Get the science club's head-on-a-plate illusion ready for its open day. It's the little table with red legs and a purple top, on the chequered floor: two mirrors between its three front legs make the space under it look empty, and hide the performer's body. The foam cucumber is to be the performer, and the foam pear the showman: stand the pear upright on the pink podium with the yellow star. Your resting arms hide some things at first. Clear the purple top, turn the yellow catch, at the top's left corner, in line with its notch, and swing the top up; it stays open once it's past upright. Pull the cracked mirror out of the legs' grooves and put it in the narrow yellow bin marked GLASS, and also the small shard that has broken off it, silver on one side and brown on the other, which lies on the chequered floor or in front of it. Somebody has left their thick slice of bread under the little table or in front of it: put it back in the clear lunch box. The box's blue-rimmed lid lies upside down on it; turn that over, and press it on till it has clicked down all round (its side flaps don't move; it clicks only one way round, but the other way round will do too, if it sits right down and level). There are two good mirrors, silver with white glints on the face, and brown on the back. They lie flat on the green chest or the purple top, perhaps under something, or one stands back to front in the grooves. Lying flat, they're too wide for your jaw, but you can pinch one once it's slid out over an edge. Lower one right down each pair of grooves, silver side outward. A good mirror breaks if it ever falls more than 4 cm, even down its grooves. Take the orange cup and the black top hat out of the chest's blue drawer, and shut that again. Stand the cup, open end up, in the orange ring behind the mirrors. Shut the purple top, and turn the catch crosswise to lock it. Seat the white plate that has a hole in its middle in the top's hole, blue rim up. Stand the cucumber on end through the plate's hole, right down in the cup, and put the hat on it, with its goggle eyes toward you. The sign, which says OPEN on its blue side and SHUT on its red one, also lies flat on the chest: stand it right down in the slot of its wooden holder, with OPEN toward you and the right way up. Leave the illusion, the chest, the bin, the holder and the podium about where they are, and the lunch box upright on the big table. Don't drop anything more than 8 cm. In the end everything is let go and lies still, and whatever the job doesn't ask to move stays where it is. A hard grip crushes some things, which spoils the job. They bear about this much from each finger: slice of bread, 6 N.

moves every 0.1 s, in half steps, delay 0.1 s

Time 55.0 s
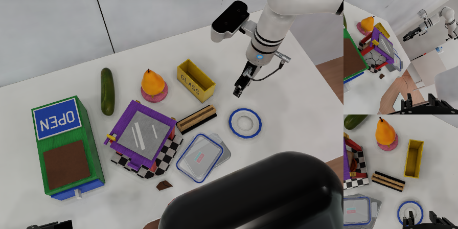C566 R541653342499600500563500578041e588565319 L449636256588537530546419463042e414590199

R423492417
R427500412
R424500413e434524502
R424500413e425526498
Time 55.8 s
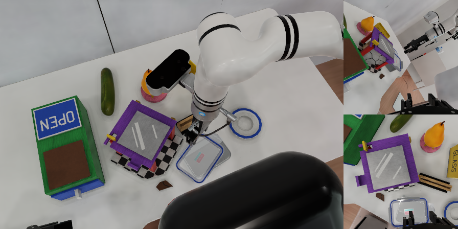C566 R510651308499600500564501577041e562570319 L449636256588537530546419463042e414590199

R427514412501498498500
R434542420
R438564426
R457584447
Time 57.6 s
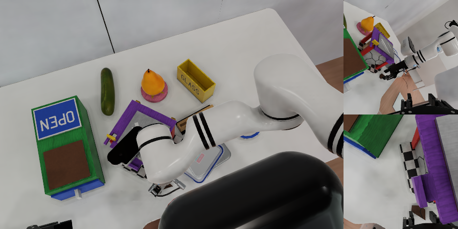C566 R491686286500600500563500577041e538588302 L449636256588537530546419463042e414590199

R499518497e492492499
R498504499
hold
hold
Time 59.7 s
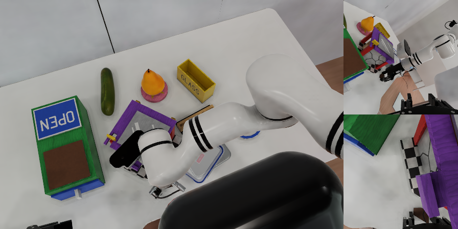C566 R491690286500600500563500578038e536586301 L449636256588537530546419463042e414590199

R498500499500500500487
R498500499500500500490
R498500499500500500490
R499500497500500500490
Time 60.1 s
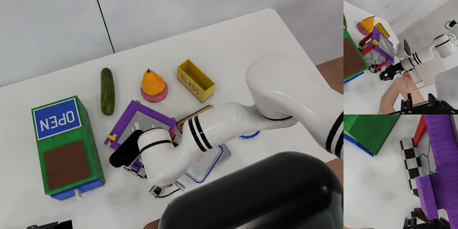C566 R491690286500600500563499578032e536586301 L449636256588537530546419463042e414589199

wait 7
R500478500 L502502510503508508500
R500458500 L507504520505516513500
R500428504502496501490 L509508539512528523510
R503408503502492501490 L513512551516536529510
R503396503504488502490 L515510561520542535515
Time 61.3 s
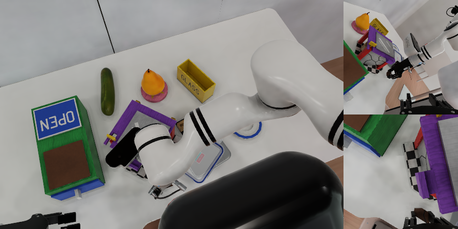C566 R491680284500600500561500579032e536581305 L450637261587545519549426453048e412588206

R506392507506486502490 L515510561520544535510
R517402531507474503490 L514510563520544535508
R529416558510466502490 L516510564519544537500
R541460587512462503490 L518510564522544535500
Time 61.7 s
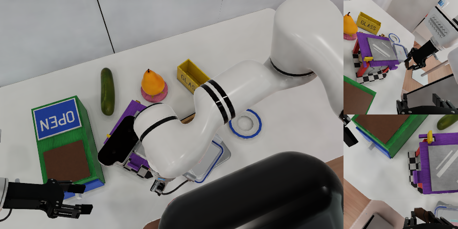C566 R494660286498600503547498588032e539569311 L453640272577564501547446430061e409584222

R544496600514460504490 L517510566520544535500
R552518607512462503490 L517510566520546535500
R548520606509462504490 L519508567520546535500
R550520606511464505490 L518510564520544535500
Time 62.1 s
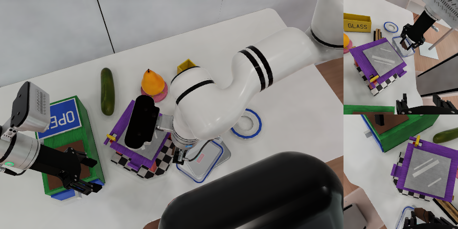C566 R502658305494599510516492598032e553564318 L456643285557582490533466412061e412579241

R553518605511462505490 L520510565520544535500
R553514605510462502490 L520508565520546535500
R556512607512462503490 L521508568520546535500
R555508604511462505490e588500498 L519508567520544535500
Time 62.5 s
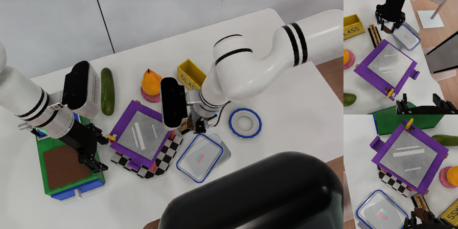C566 R511661325487598514484484597032e570563321 L458645297530594488509484402061e421574256

R560506604509462504490e584502492 L520508565520544535500
R546506607509462504490 L520508565520544535500
R534508608509462504490 L522508566518546534500
R502510603509468504490 L523508564519544532500
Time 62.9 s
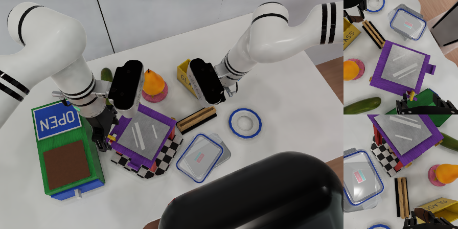C566 R520663346480597516453476585032e582564320 L461647310503600495481496402061e432569268

R483516595507474505490 L522508560517542531500
R465514561503480503490 L517506546514532523500
R466512540501490503490 L515504535510524517500
R475506513499492502490 L507502518505512509500
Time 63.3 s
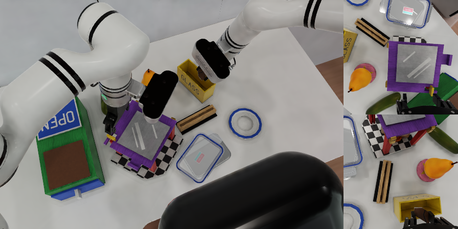C566 R518665364475595517439471574032e578568320 L464649320484598507458500409061e443568274

R491504501 L508500506
hold
hold
hold
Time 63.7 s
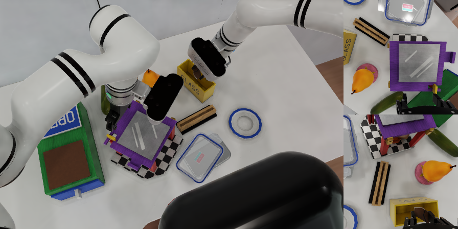C566 R515666365474595516438471573032e575570320 L464649321482598509455500411061e445567274

hold
R502518501
R502536501
R501546498
R503548497
R503544497
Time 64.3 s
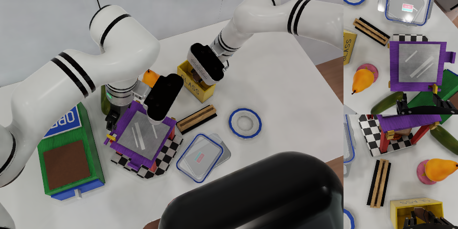C566 R515672365474595516438470573032e573574319 L464649321482598509455500411061e445567274

R503542497
R501526498500502500514
R502510496500502500505
hold
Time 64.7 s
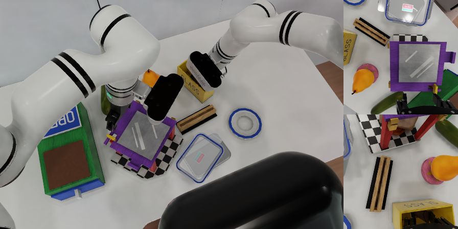C566 R515678365474595516438471573037e571578318 L464649321482598509455500411061e445567274

R506502502
R507502503
R506502502
R504502502
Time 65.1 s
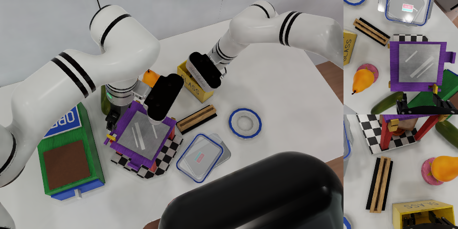C566 R515678365474595516438471573037e571578318 L464649321482598509455500411061e445568274

R506502502
R504500502
R504500502
R504502502
R504502502
R504500502
R504500502
R504502502
R504502502
R504502502
R504500502
R504500502
R504502502
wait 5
R502488501 L501520503
R502476501 L502538505502502501500
R503456503 L500550500
R502440505 L499550497
R501440507 L499532497
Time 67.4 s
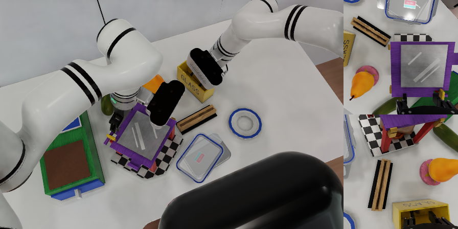C566 R515673364474595516438471573037e573574319 L465656322482598511454501411061e446571274

R503448508 L499512497
R500470504
R498486504 L496502498
R498496499 L496502498
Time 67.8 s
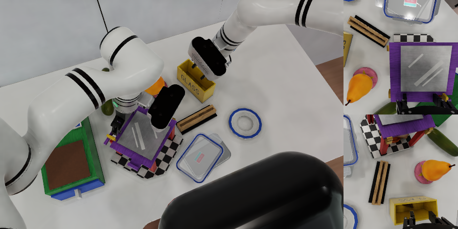C566 R516665365474595517438471573037e576569320 L465658322482598511454501411061e447573274

R498496499 L496502498
R499496502
R499496502
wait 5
L500504500
L500506500
L500506500
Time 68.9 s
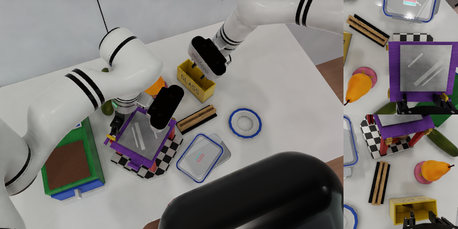C566 R516665365474595517438471573037e576569320 L465659322481598511454501411061e446573274

L501506498
L501506498
L503506499
L503506499
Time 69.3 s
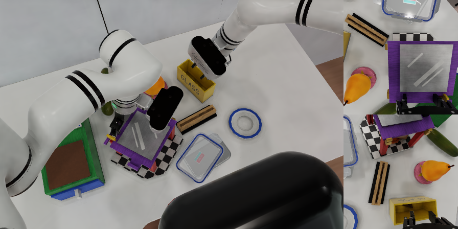C566 R516665365474595517438471573037e576569320 L465660322481598511454501411061e446573273

L501506498
L500500500
hold
L500498500
L501496498
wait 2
L509500495
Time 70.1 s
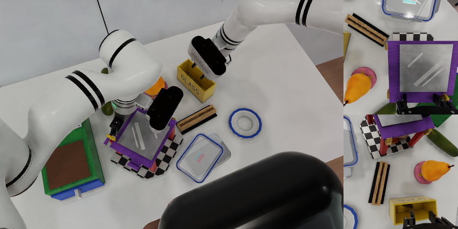C566 R516665365474595517438471573037e576569320 L464660322481598511454501411062e446573273

L517498492
L522500490
L524500489
L524500489
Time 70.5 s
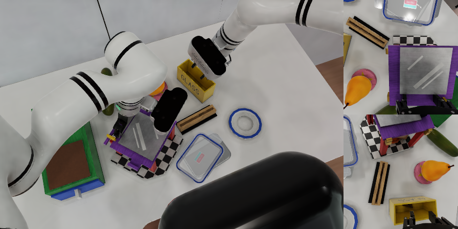C566 R516665365474595517438471573037e576569320 L467660321481598511454501411062e447574274

L520500489
L517500490
L511500494
L511500494
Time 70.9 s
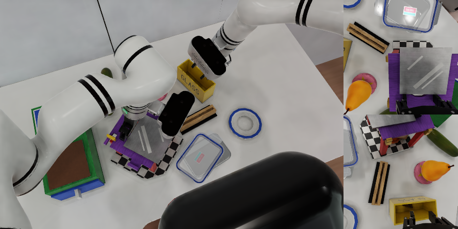C566 R516665365474595517438471573037e576569320 L470659319481598511454501411062e448574274

L511500494
L514502493
L514502493
L511500494
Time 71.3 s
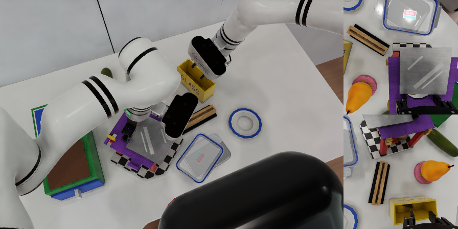C566 R516665365474595517438471573037e576569320 L472660318481598511454501411062e449574274

L506500496
L503500497
hold
hold
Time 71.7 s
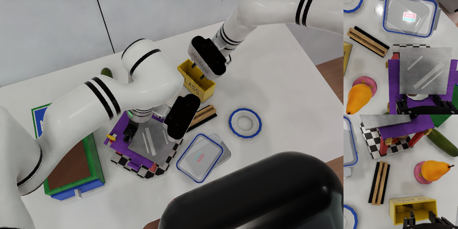C566 R516665365474595517438471573037e576569320 L473660318481598511454501411062e449574274

hold
R502500486493508506495 L500486500500500500495
R503498473485516509495 L497472501500500500495
R512500453476528516493 L482454497498500495463
R513498438469536522495 L466442488494500489465
R518498432466540524493 L440458478490498483477
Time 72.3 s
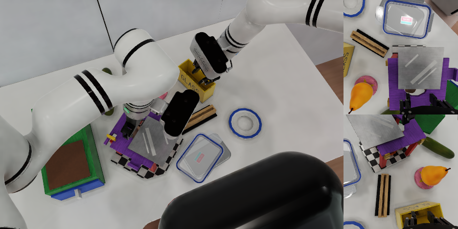C566 R515663357467594509452476584030e582570319 L472653316485598509453501412039e445571273

R518498434464542524495 L428480471488496477494
R517500429464542524494 L434496472489496480500
R516498428463544525500 L450498479491496485500
R514498432463544525500 L476500490494496493500
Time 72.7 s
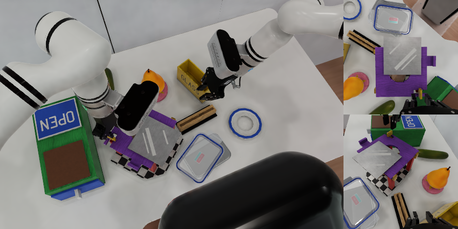C566 R517662343451587497483494598023e596573315 L460649311498600501453500412025e432570268

R513500438464544524500 L490500498
R506500441464542524500
R502498444463542525500
R497498446463544525500
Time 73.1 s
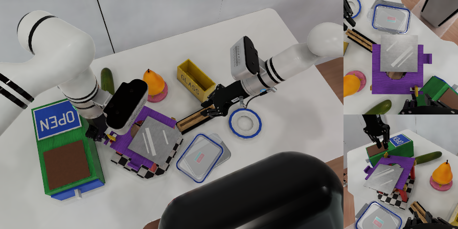C566 R517661330435575493512519597022e609578305 L458649310500600500454500411025e430570266

R495500446463544525500
R492498447463544525500
R493498449463544525500
R491498450463544525500
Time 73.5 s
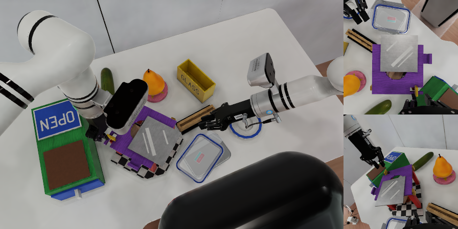C566 R515659320421561498533547582022e617586292 L458649310500600500454500411025e430570266

R490498452460544526500
R484496456462544527500e507552397
R479496463463544525500
R476496466463544525500
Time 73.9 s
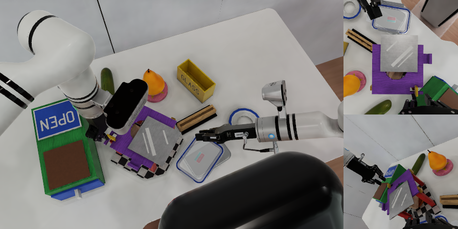C566 R513658311412546510543572554022e620595273 L458649310500600500454500411025e430570266

R474496469462544527500
R471496470460544526500
R471496472460544526500
R472494475463544525500
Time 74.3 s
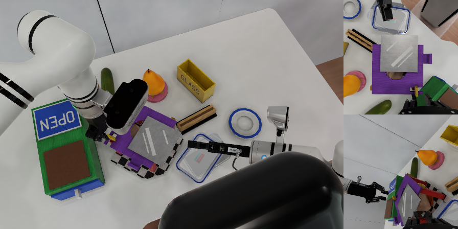C566 R507657306410534526540590520022e616602254 L458649311500600500454500411025e430570266

R473494476465544526500
R478494480473534521500
R484498487478524515500
R492500494489512506500
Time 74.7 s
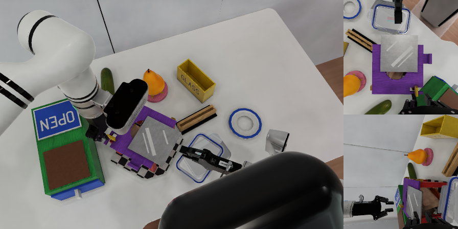C566 R503656301414528542527596491022e606605235 L458649311500600500454500411025e430570266

R498500499497506503500
hold
hold
hold
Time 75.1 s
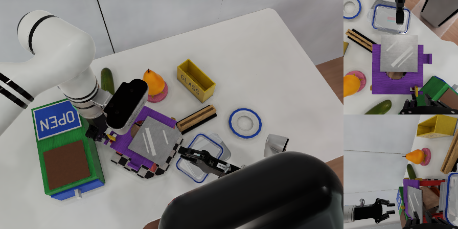C566 R502656301415527545524596487022e604606232 L458649311500600500454500411025e430570266

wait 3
R484512506
R470520515
R456518522
R450516524
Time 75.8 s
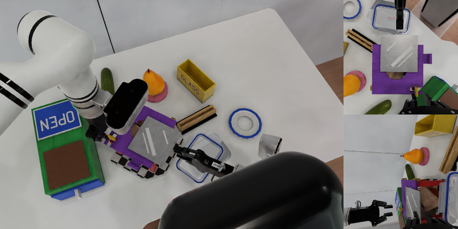C566 R499659302415528545524596486022e601608234 L458649311500600500454500411025e430570266

R459510519
R470504515
R486502507501500498478
R495500502501500498478e504502511
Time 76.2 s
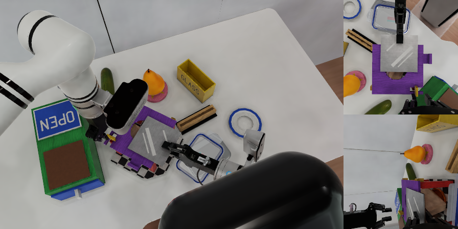C566 R492661306415527545524596487017e596612238 L458649311500600500454500411025e430570266

R496500498500498500488
R503506499499498497492
R503508499499500497492
R503508499499500497493
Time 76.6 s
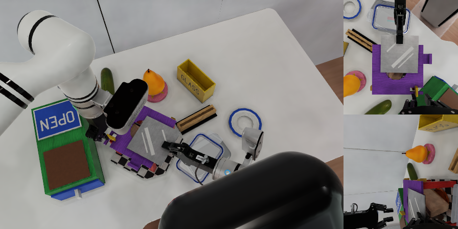C566 R491660306415527545524596487008e597612239 L458649311500600500454500411025e430570266

R503508499
R503508499
R503508497
R503508497
R503508499
R503508499
R503508499
R503508497
R503508497
R503484499
R503462499
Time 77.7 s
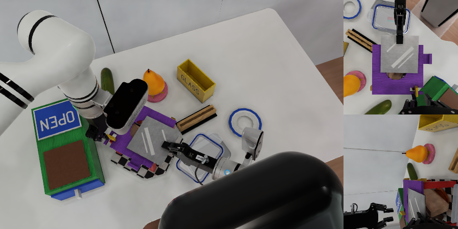C566 R491659306415527545524596487008e598612241 L458649311500600500454500411025e430570266

R509438499506490496493
R513428499512482492495
R521434502524468489500
R522446501532454486500
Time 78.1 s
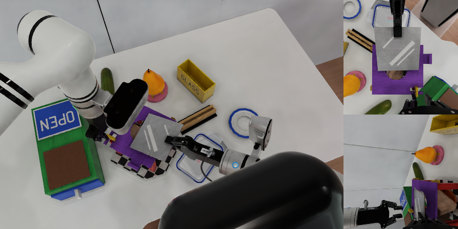C566 R493648306413529540528596493004e609607252 L458649311500600500454500411025e430570266

R529456504534450482500
R528452501535450485497
R528454501535450485497
R526454500533450484497
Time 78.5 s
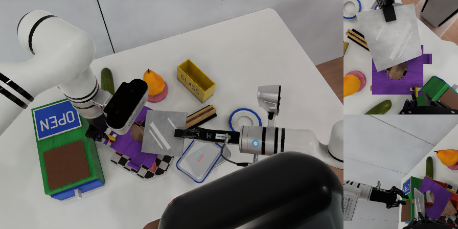C566 R499639307407533517536590525004e621592276 L458649311500600500454500411025e430570266

R528456501534450482497
R528460501534450482497
R528468501533450484497
R528474501533450484497
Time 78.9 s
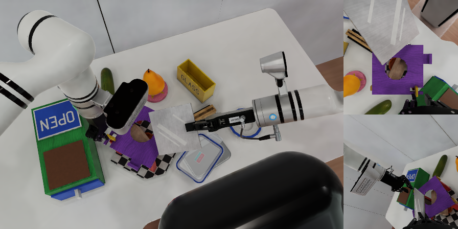C566 R505632308410543493532576556004e622575293 L458649311500600500454500411025e430570266

R529484499531450483497
R529488499531450483497
R529492499533450484497
R529494499533450484497
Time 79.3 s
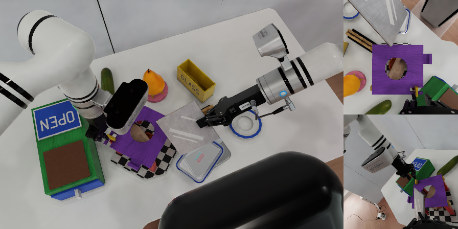C566 R511630308422557475517558580004e617565302 L458649311500600500454500411025e430570266

R528498501531450483497
R528498501531450483497
R530498500531450483497
R530498502530450485497
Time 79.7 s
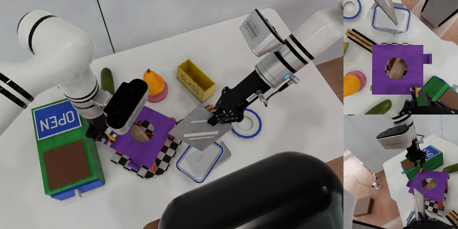C566 R517630309440572466492537593004e609558310 L458649311500600500454500411025e430570266

R530498502531450483497
R530498502531452483497
R530498502533450484497
R532500503533450484497
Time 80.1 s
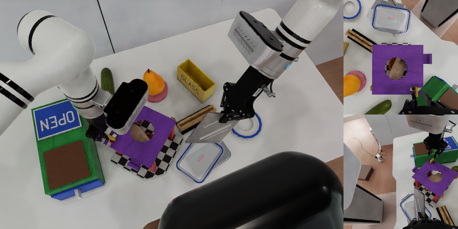C566 R523630311460586467464519591004e602551314 L458649311500600500454500411025e430570266

R532498503531450483497
R533498505531452483497
R532498507531452483497
R533500505532452481497
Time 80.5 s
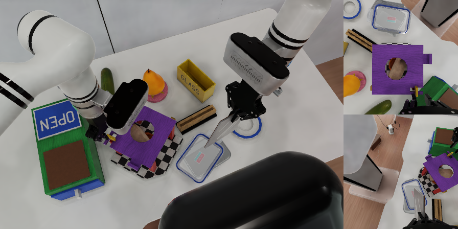C566 R529630312481595477436505577004e595545316 L458649311500600500454500411025e430570266

R532500507531452483497
R530498506530454485497
R524498506525464487497
R517498505517474490497
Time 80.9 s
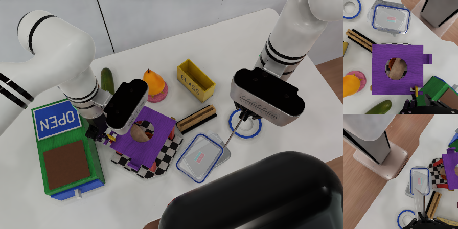C566 R535630313496600495416500554004e591541317 L458649311500600500454500411025e430570266

R509498504509486495497e492504503
R505500498503494497497
R503502497
R505502498
